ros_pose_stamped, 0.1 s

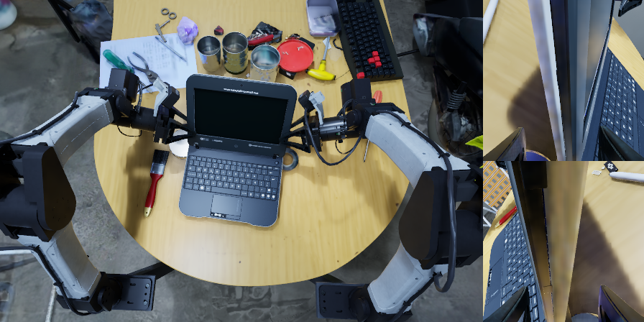R 404 -119 99, -1 90 -43, 75 -28 -60, 49. L 419 136 90, 0 -91 -42, -79 -26 56, 49. Camera 156 -11 723, 27 1 -96, 4 -100 0
right_pose: {position: {x: 0.4039, y: -0.1195, z: 0.0993}, orientation: {x: -0.768, y: -0.351, z: -0.219, w: 0.489}}
right_gripper: {position: 0.0487}
left_pose: {position: {x: 0.4186, y: 0.1365, z: 0.0896}, orientation: {x: 0.758, y: -0.369, z: 0.236, w: 0.484}}
left_gripper: {position: 0.0493}

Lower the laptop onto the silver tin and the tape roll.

right_pose: {position: {x: 0.3988, y: -0.1202, z: 0.0942}, orientation: {x: -0.771, y: -0.353, z: -0.210, w: 0.487}}
right_gripper: {position: 0.0502}
left_pose: {position: {x: 0.4207, y: 0.1386, z: 0.0938}, orientation: {x: 0.764, y: -0.355, z: 0.235, w: 0.484}}
left_gripper: {position: 0.0499}
